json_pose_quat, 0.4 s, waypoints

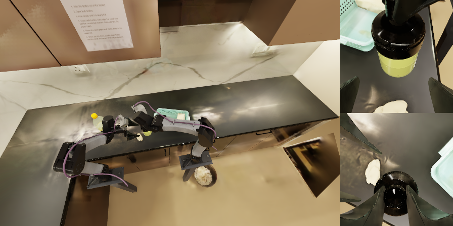R 244 11 206, 71 34 -62, 45 -89 2, 26. L 241 68 138, 4 -99 -16, -100 -4 2, 86. Camera -233 -82 971, 57 -10 -82, -18 -98 0
{"right": {"position": [0.244, 0.011, 0.206], "rotation": [0.091, -0.874, -0.212, -0.428], "gripper": 0.026}, "left": {"position": [0.241, 0.068, 0.138], "rotation": [0.454, 0.554, -0.524, 0.461], "gripper": 0.086}}

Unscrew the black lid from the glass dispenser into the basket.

{"right": {"position": [0.247, 0.014, 0.221], "rotation": [0.097, -0.868, -0.195, -0.446], "gripper": 0.000}, "left": {"position": [0.241, 0.067, 0.138], "rotation": [0.455, 0.553, -0.524, 0.462], "gripper": 0.087}}
